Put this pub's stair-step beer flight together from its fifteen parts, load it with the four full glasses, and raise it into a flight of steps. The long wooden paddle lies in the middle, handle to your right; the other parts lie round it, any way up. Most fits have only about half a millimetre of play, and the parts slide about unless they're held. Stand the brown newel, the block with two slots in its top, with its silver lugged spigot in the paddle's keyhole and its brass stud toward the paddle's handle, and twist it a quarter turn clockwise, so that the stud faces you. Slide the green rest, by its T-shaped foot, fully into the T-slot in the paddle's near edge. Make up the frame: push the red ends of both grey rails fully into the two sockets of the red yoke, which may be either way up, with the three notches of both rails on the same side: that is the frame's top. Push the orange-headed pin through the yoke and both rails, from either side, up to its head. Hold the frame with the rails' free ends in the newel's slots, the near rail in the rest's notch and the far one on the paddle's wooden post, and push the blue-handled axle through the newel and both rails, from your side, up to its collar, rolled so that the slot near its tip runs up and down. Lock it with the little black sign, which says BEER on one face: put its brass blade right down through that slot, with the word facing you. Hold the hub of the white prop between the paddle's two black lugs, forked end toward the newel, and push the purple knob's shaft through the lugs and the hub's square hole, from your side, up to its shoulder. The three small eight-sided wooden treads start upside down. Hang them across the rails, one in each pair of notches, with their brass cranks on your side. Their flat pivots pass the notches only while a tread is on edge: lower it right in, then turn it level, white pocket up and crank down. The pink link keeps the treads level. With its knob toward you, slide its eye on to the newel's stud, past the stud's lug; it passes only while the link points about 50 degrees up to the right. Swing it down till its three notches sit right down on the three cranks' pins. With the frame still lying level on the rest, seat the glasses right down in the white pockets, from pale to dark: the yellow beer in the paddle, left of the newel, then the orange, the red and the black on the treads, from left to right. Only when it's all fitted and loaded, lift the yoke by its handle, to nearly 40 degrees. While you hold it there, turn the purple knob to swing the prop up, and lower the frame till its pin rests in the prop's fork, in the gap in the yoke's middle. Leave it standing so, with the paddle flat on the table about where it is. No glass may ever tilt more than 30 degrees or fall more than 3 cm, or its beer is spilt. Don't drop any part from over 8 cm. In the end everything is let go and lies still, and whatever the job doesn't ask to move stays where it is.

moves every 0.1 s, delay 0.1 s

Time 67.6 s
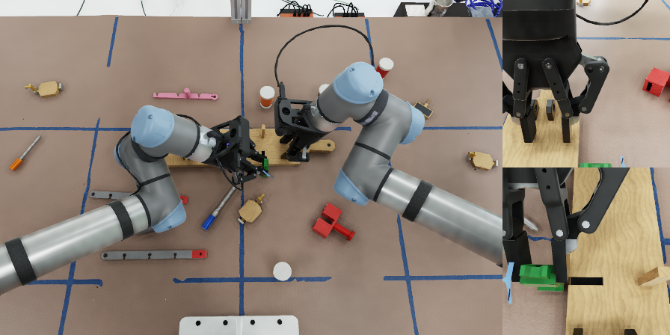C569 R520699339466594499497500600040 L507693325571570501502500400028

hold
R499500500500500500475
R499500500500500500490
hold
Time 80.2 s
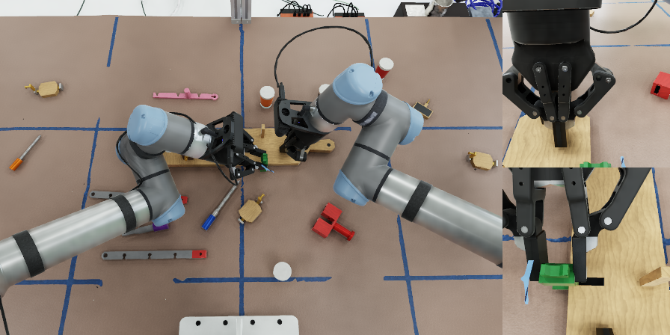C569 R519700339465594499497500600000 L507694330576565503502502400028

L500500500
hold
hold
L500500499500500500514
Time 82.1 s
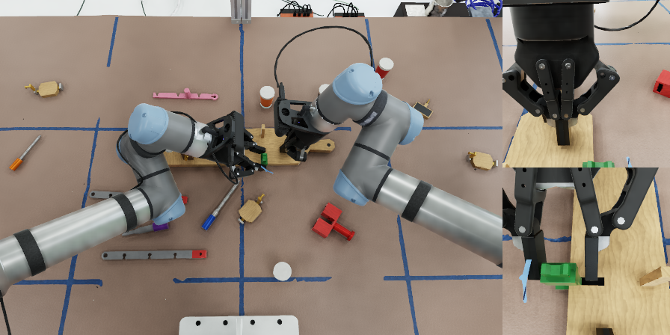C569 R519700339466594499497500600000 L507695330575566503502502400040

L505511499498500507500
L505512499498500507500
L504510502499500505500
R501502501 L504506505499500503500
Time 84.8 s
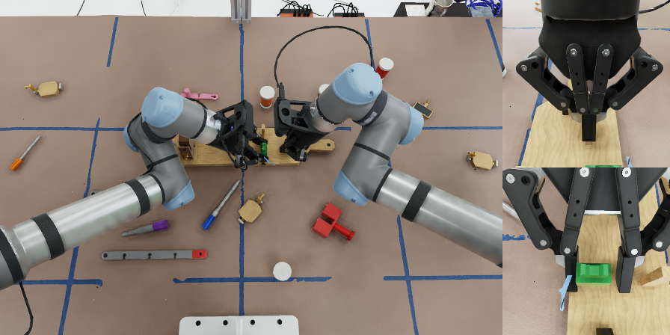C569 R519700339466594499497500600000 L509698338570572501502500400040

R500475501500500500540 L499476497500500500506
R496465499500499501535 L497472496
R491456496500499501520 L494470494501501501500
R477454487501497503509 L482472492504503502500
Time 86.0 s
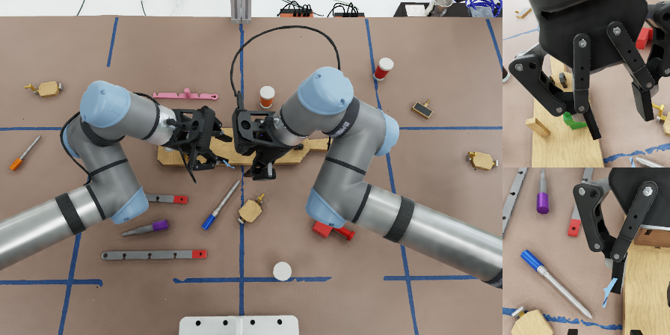C569 R492682320458591494487500599049 L482682330561579508482523404046

R407497438499493508500 L395492473522522514500
R408501440499493509500 L395494473520521515500
R410505441499493509500 L395496473519521515500
R421513448499494509500 L395497473518521515500
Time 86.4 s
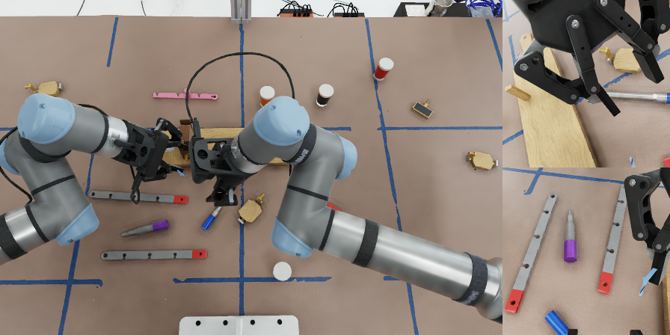C569 R471682304453588491481500598049 L457681324553584512462536415046

R431519455498494508500 L395498473517521515500
R449522468499496506500 L395498473516521515500
R464523478499497504500 L395498473515521515500
R478517487500498503500 L395498473514522515500
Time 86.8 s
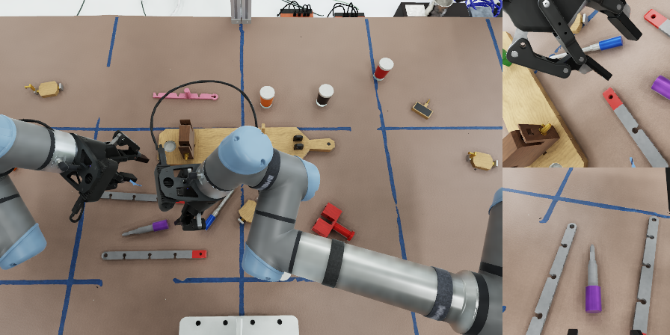C569 R454687293448584487476500597049 L431680318544588517443542429046

R487511493 L395498472513522516500
R493505497 L396498472512522516500
R496501500 L396498472512523516500
R497499501 L396499473511523517500
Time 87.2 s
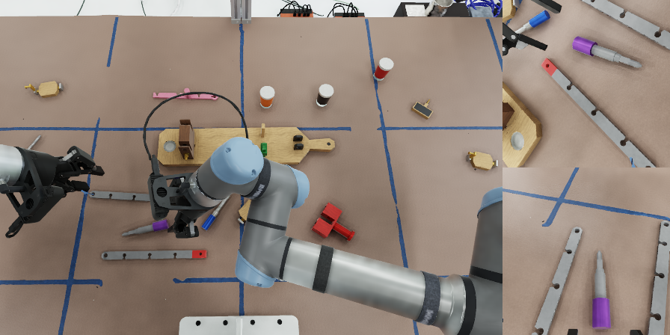C569 R451690290447583486475500597049 L403680311534592520425539447046

R497499501 L396499473511524517500
R498498501 L396501473510525518500
L396502473510525518500
L396505472509527520500
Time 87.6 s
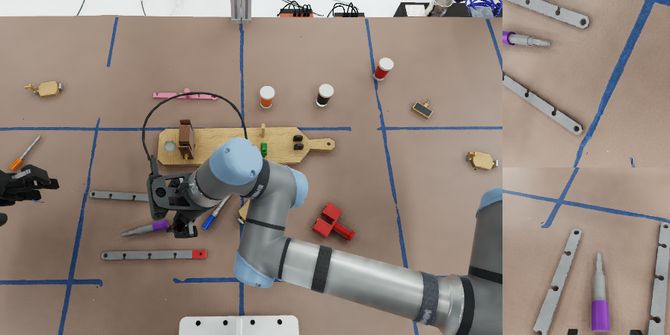C569 R450690291446583486475500597049 L381681305526594522412533465046

L396507472508528520500
L397511472507529521500
L396514473506529521500
L404517475505526519500
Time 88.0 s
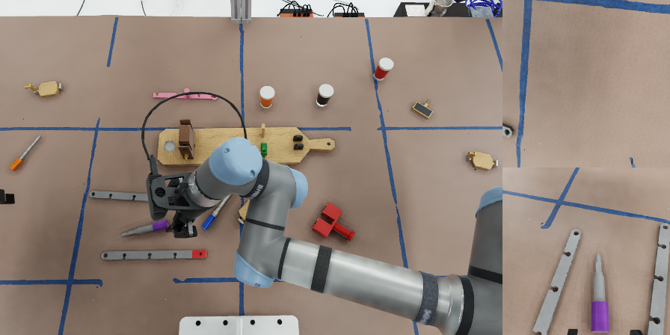C569 R450690291446583486475500597049 L356682299515596524403519488046

L411519477504523517500
L429517481503518513500
L444515485502513510500
L463511489501508507500
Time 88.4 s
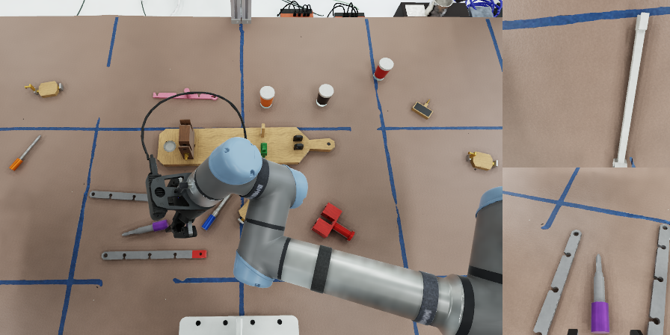C569 R450690291446583486475500597049 L335687293506597525400505508046

L478507493500505504500
L488504495500503502500
L494502497
L497501498
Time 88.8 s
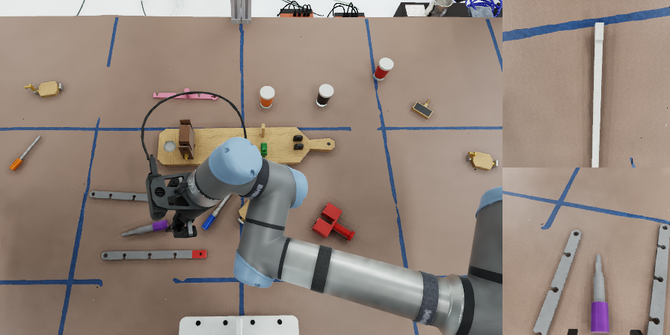C569 R450690291446583486475500597049 L328689292504597526401500513046

L499500498
hold
hold
hold
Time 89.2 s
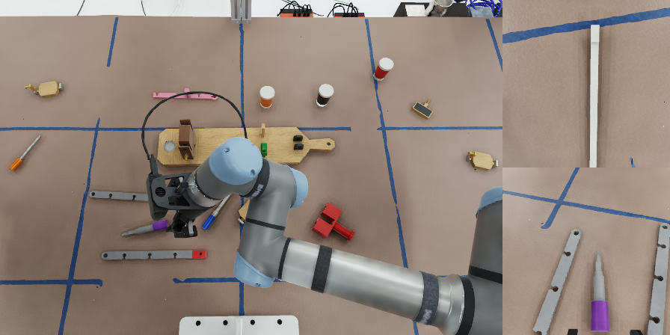C569 R450690291446583486475500597049 L328689291504597526401500514046

hold
hold
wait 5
R496507499 L500508503500499500494
R492513498 L500515505500499500494
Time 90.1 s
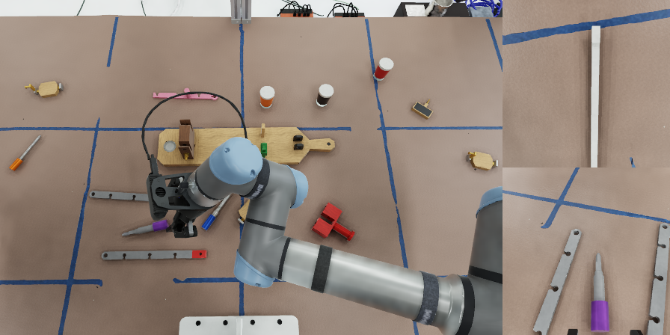C569 R450690291446583486475500597049 L328689291504597526401500514046

R485523496 L500527508500499500494
R478530494 L501537511
R477532493 L501539511
R477531493 L502538511
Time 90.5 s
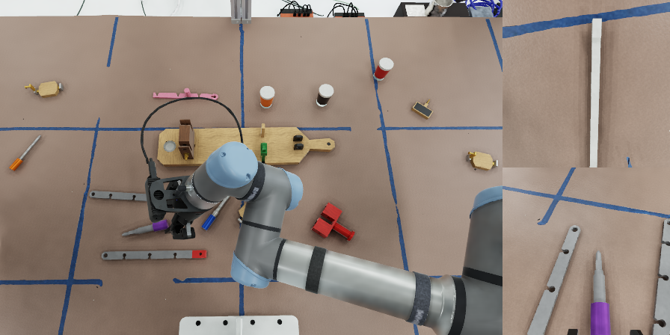C569 R447696290447583486475500597049 L328695293503597526401500513040

R482524494 L502531509
R485518495 L501523506
R490510497 L501515504
R493505498 L501509502
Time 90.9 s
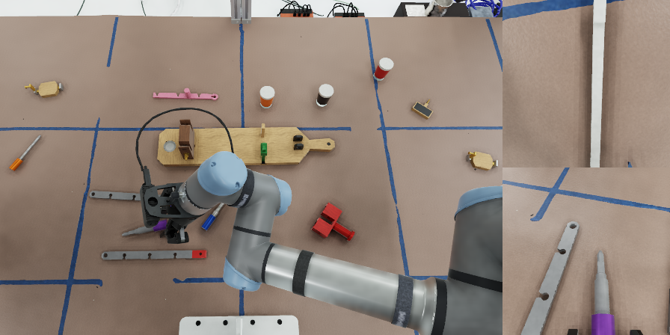C569 R443702289447583486475500597049 L328702295503597526401500513040

R495502498 L501505501
R496500498 L501502501
R497499498
R498499499
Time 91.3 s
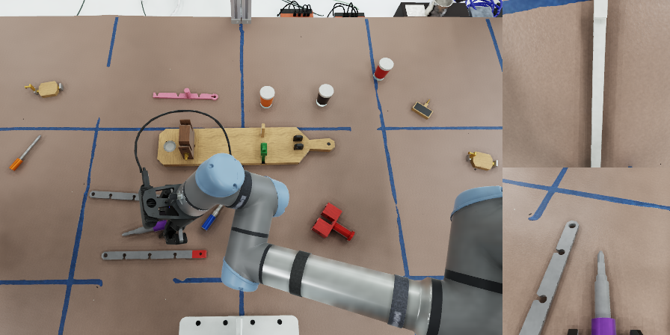C569 R442703289447583486475500597049 L328703295503597526401500513040

hold
hold
hold
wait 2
R500500500500501500460 L499500500500500500460
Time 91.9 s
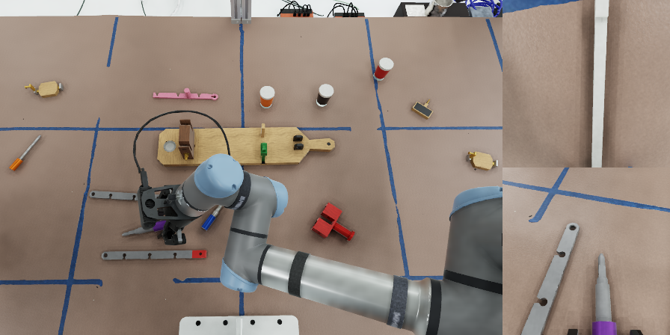C569 R442703289446583486475500597049 L328703295503597526401500513040

R500500500500501500460 L499500500500500500460
R500500500500501500460 L499500500500500500460
hold
R501501500500500500466 L500500500500500500472
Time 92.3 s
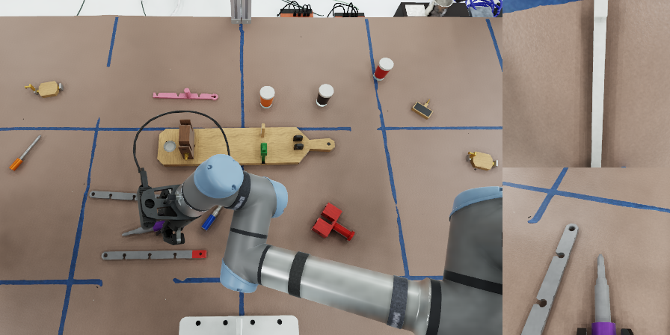C569 R442702289446583487476500597028 L328703295504597526401500513020

R501501500499500500478 L500500500500500500487
R501501500499500499478 L500500500500500500493
R501501500500500499478 L500500500500500500493
L500500500500500500493
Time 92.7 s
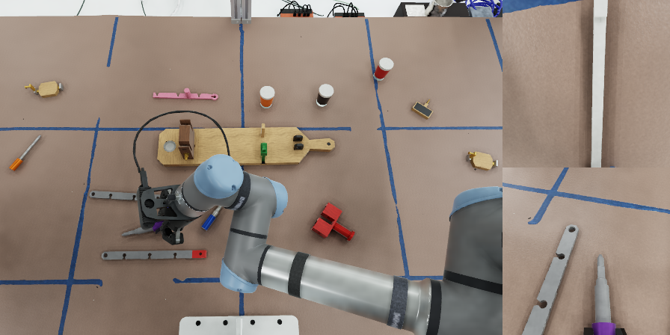C569 R442702288446583487476500597022 L328703295504597526401500513008

hold
hold
hold
hold
